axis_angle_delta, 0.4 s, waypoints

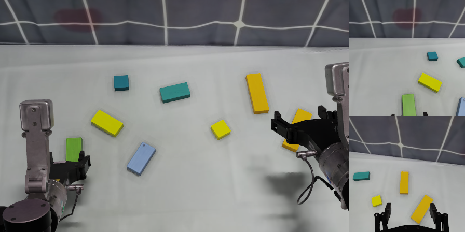R 462 -219 159, 79 14 -60, 16 -99 -2, 71. L 417 195 69, 71 5 -70, 6 -100 0, 52. Camera 117 -6 852, 45 0 -90, 1 -100 0

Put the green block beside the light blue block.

left position: -0.6 -0.4 -1.3; rotation: -0.09 0.65 0.75 1.6; gripper: 5.2
